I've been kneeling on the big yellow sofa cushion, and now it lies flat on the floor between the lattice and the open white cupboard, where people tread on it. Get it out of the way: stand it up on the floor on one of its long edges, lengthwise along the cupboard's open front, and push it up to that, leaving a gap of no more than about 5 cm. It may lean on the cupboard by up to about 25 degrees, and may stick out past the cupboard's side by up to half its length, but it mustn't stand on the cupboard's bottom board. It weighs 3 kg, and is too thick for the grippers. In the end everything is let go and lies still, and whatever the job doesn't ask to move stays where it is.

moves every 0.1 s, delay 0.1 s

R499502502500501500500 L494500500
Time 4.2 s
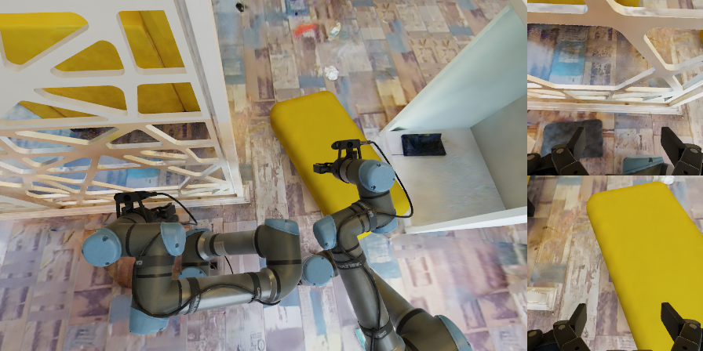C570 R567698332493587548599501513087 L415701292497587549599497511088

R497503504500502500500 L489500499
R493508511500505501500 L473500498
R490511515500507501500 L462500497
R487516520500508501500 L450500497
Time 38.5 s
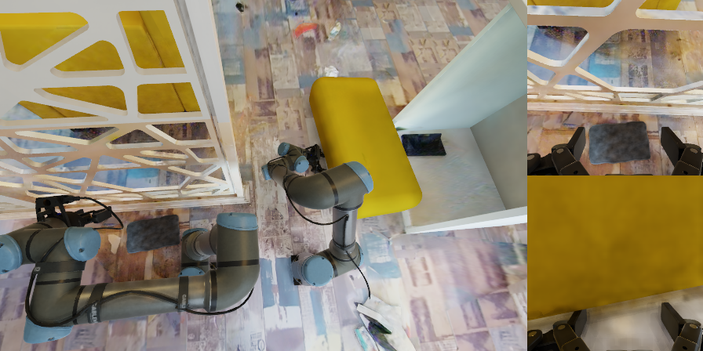C570 R602803377586550495495500400087 L366701288497587549599497511087

R503500502
R503500502
R503499502
R503499502
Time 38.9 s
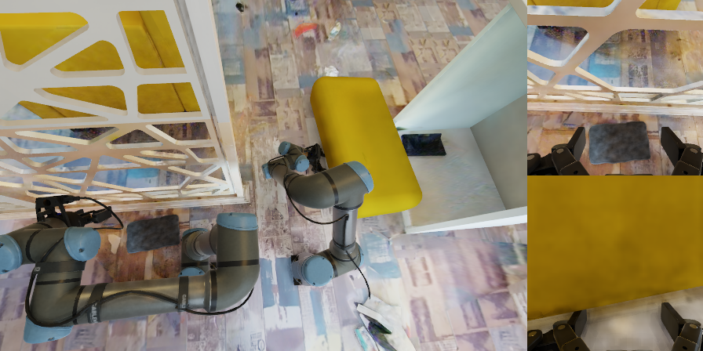C570 R603804377586550495495500400087 L366701288497587549599497511087

R503499502500501500500
R503499502
R502499501
hold
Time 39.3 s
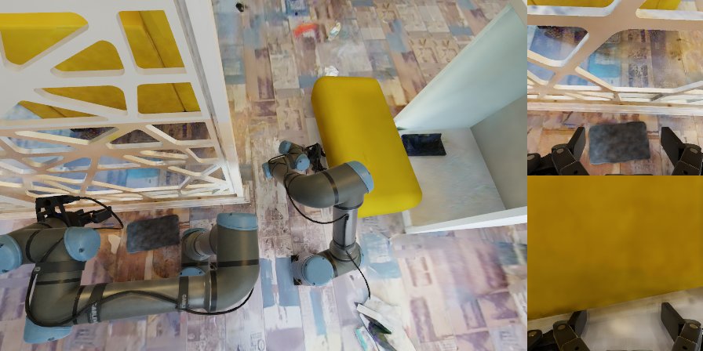C570 R603803377586550494494499400087 L366701288497587549599497511087

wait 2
R502499501
R502499502
R503499502501501499500
R503499502
R500500500500500500500
R500500500
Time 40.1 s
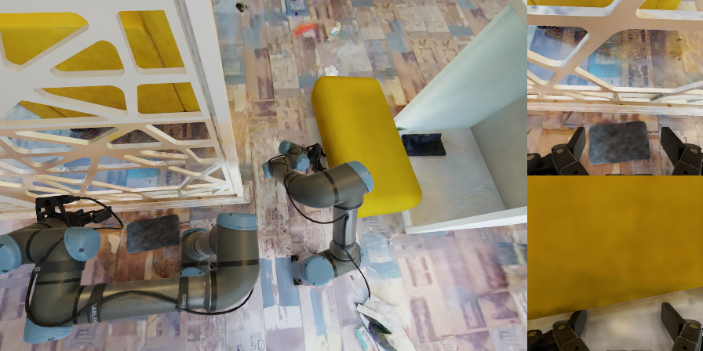C570 R603803378586550494493500400088 L366701288497587549599497511087

R496500496
R496500497
R493501493
R491501493
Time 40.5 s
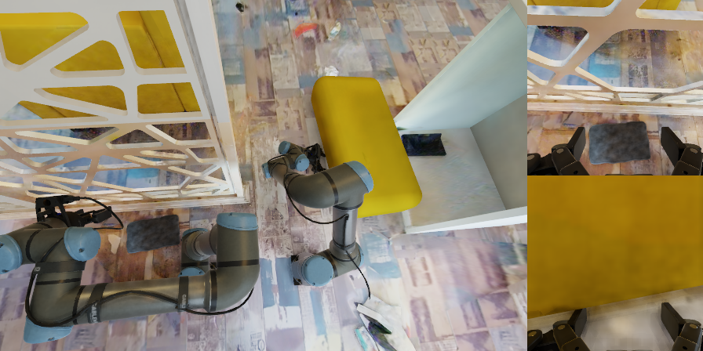C570 R603803377586550494494499400088 L366701288497587549599497511087

R491501493
R495501496
R498501498
R499501498
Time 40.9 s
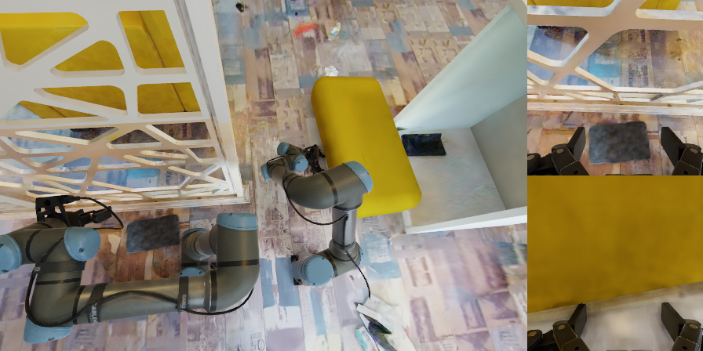C570 R601804375586550495494500400088 L366701288497587549599497511087

R498501498
R498500499499498500500
R498500499499496500500
R497499501500493500500
R497498501500491501500
R498498502500490501500
R500498502500491500500
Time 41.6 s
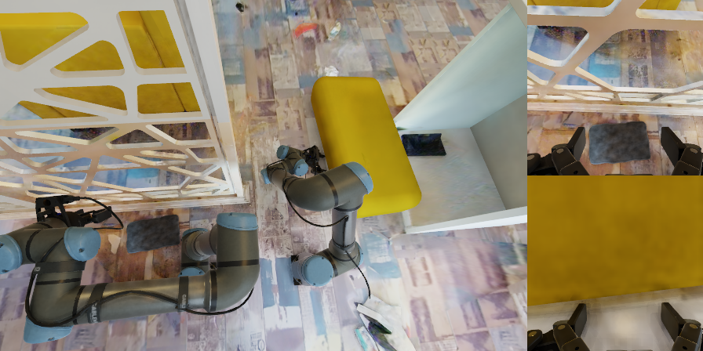C570 R601803376586551503504499400087 L366701288497587549599497511087

R501498503501492500500
R501498502501494500500
R501498502500495500500
R501499502500496500500
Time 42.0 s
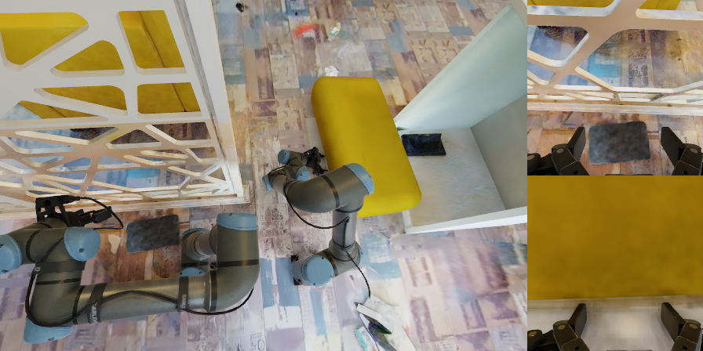C570 R601803376586550510512499401087 L366701288497587549599497511087

R501499502500496500500
R501500502501496500500
R501499501
R501500501500498500500
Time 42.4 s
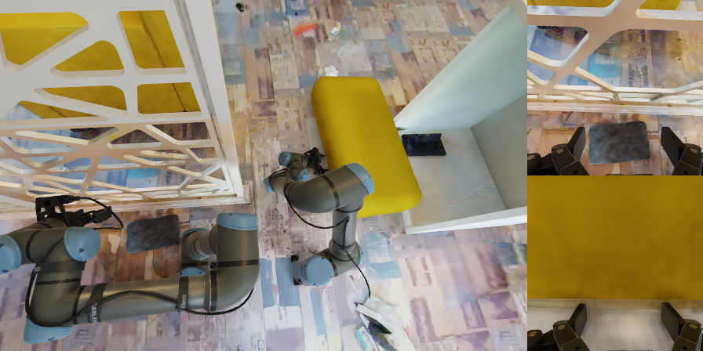C570 R602803377585550515517500401087 L366701288497587549599497511087

R502500501500497500500
hold
hold
hold
